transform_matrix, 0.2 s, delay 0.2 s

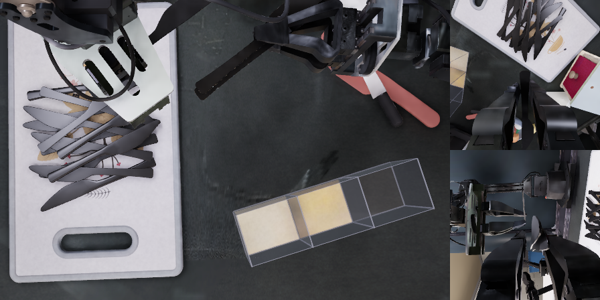R 30 -50 221, 12 99 0, 0 0 -100, 12. L -8 96 235, 0 -1 -100, 79 62 -1, 10. Camera -116 -2 709, 7 -2 -100, 0 -100 2
right matrix: 0.993 -0.001 0.120 0.030 -0.120 0.002 0.993 -0.050 -0.001 -1.000 0.002 0.221; gripper: 0.012
left matrix: -0.616 0.788 0.000 -0.008 0.788 0.616 -0.010 0.096 -0.008 -0.006 -1.000 0.235; gripper: 0.010

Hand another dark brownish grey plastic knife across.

right matrix: 0.993 -0.001 0.120 0.030 -0.120 0.001 0.993 -0.050 -0.001 -1.000 0.001 0.221; gripper: 0.034
left matrix: -0.619 0.785 -0.001 -0.008 0.785 0.619 -0.003 0.039 -0.002 -0.003 -1.000 0.232; gripper: 0.004
